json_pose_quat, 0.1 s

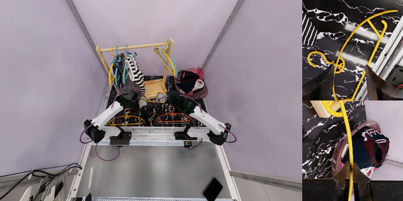R 265 -147 309, 81 22 -54, 58 -19 79, 5. L 184 162 168, 18 -35 -92, -94 -34 -5, 43. Camera -180 12 952, 52 1 -86, 1 -100 -1
{"right": {"position": [0.265, -0.147, 0.309], "rotation": [0.221, 0.643, 0.598, 0.426], "gripper": 0.005}, "left": {"position": [0.184, 0.162, 0.168], "rotation": [0.093, 0.799, -0.567, 0.178], "gripper": 0.043}}

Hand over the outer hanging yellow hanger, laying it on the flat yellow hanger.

{"right": {"position": [0.253, -0.142, 0.274], "rotation": [0.146, 0.664, 0.605, 0.414], "gripper": 0.000}, "left": {"position": [0.189, 0.134, 0.195], "rotation": [0.083, 0.804, -0.541, 0.233], "gripper": 0.044}}
